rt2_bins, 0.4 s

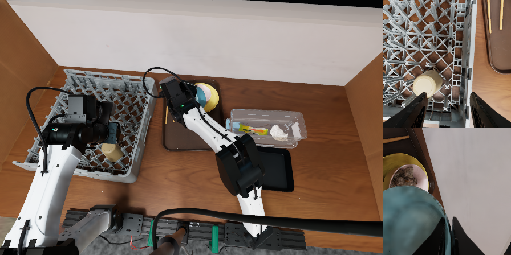R 521 12 204, 87 -20 -46, 43 -16 89, 7. L 282 270 231, 47 1 -88, 2 -100 0, 45. Camera 4 -24 849, 46 3 -89, 8 -100 1

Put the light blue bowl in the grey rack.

0 82 130 118 197 188 143 255 143 91 139 96 117 128 131
